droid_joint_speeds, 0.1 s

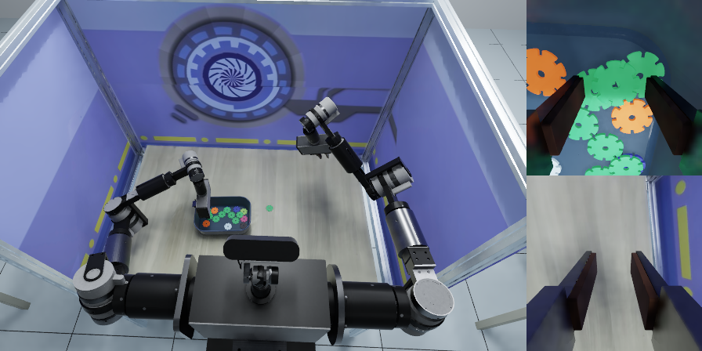R joints -9 94 48 -69 22 133 38, 593 -231 271, 27 -36 -89, -14 -93 33, 23. L joints 20 74 -21 -87 111 -103 19, 447 261 18, -1 0 -100, 99 11 -1, 42. Camera -195 -14 1281, 56 2 -83, 4 -100 0

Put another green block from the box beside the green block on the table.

[0.00, 0.00, 0.00, 0.00, 0.00, 0.00, 0.00, 0.67, 0.01, -0.01, 0.00, -0.01, 0.01, 0.01, -0.01, 0.47]
